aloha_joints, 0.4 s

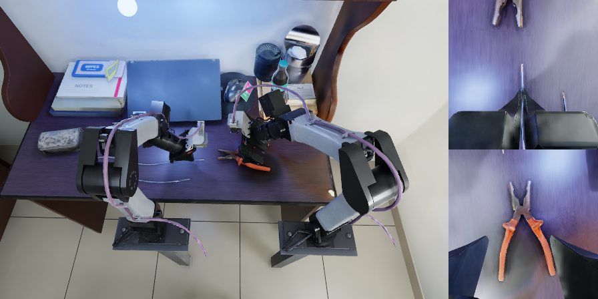R joints 28 90 53 -26 -35 -49, 260 -28 76, 7 68 -73, 100 -8 1, 86. L joints -2 90 44 -39 42 82, 244 151 29, 3 -68 -74, -100 -7 1, 1. Camera -162 29 858, 47 1 -88, 3 -100 0
[-0.043, 1.578, 0.764, -0.675, 0.740, 1.425, 0.01, 0.483, 1.567, 0.919, -0.449, -0.614, -0.857, 0.99]

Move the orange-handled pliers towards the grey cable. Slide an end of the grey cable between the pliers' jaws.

[-0.043, 1.578, 0.764, -0.675, 0.740, 1.425, 0.00, 0.467, 1.657, 0.929, -0.451, -0.749, -1.014, 1.00]
